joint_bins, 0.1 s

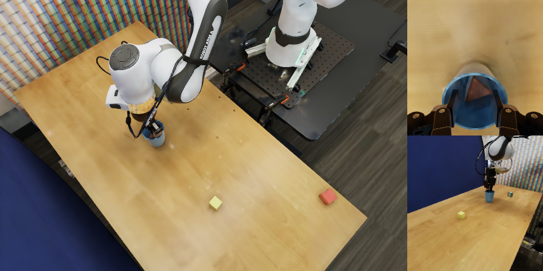R joints -9 30 3 -115 -1 144 -3, 601 -62 87, -1 0 -100, -3 -100 0, 41. Camera 763 373 892, -30 -34 -89, -74 67 0

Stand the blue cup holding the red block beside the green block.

128 127 128 128 128 128 128 236
